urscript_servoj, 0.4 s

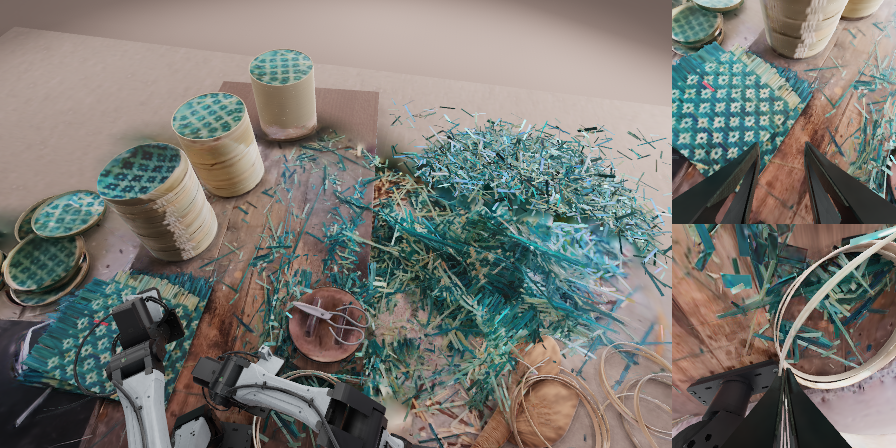R joints 76 110 90 -73 -1 92, 81 109 163, -2 -5 -100, -27 -96 6, 4. L joints 32 52 50 -49 0 0, 218 367 256, 54 33 -78, 53 -85 1, 47. Camera -28 -87 1111, 56 6 -82, 11 -99 0
servoj([1.3318, 1.9228, 1.5764, -1.2804, -0.0091, 1.6113]) # right
rq_move(246) # right
servoj([0.5632, 0.9095, 0.8780, -0.8562, 0.0062, 0.0033]) # left
rq_move(133) # left

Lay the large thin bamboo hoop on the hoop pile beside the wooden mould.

servoj([1.3236, 1.9600, 1.4177, -1.0351, -0.0071, 1.5981]) # right
rq_move(255) # right
rq_move(135) # left
